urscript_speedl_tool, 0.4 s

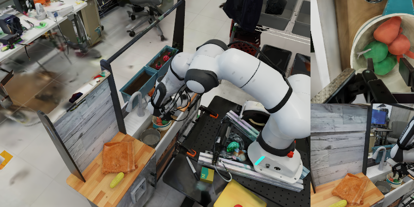R 50 1180 915, 3 100 6, -83 -1 55, 41. Camera 1267, 0 75 66, 100 0 0

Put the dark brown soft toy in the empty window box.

speedl(in_tool([-0.066, 0.022, -0.217, -0.26, -0.29, -1.07]), a=5)
rq_move(109)
